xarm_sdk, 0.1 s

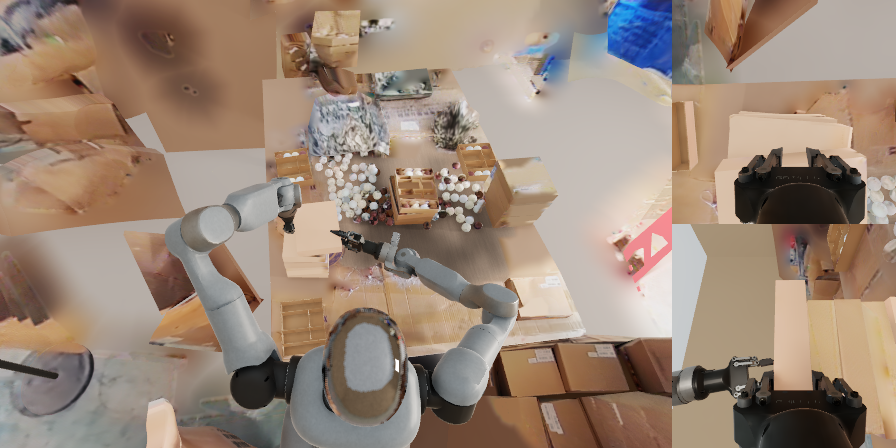R 553 89 216, 32 95 -1, -1 0 -100, 45. L 561 248 230, 16 3 -99, 98 15 16, 33. Camera -108 40 1422, 51 3 -86, 7 -100 0
right.set_servo_cartesian([553.5, 88.9, 216.1, -90.4, 0.5, -18.4])
right.set_gripper_position(377)
left.set_servo_cartesian([560.8, 248.2, 230.1, 170.7, -0.1, 98.8])
left.set_gripper_position(275)

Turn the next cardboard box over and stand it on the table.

right.set_servo_cartesian([554.3, 87.9, 229.9, -90.6, -1.4, -18.9])
right.set_gripper_position(0)
left.set_servo_cartesian([557.7, 256.9, 237.0, 170.9, -0.1, 98.8])
left.set_gripper_position(281)
